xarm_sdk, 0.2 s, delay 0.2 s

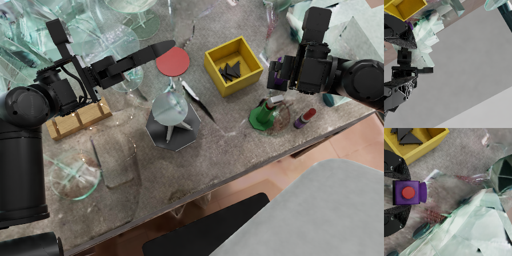R 450 -343 86, 41 -28 -87, -56 -83 0, 42. L 517 -38 292, 4 -100 8, -53 4 85, 48. Camera 171 56 836, 28 -12 -95, -38 -92 0
right.set_servo_cartesian([450.3, -343.1, 86.4, -179.9, -29.8, -34.1])
right.set_gripper_position(386)
left.set_servo_cartesian([517.4, -37.8, 292.0, 84.8, -31.5, 5.1])
left.set_gripper_position(443)

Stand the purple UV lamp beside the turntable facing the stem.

right.set_servo_cartesian([451.6, -342.7, 141.0, -179.7, -30.5, -32.9])
right.set_gripper_position(0)
left.set_gripper_position(438)
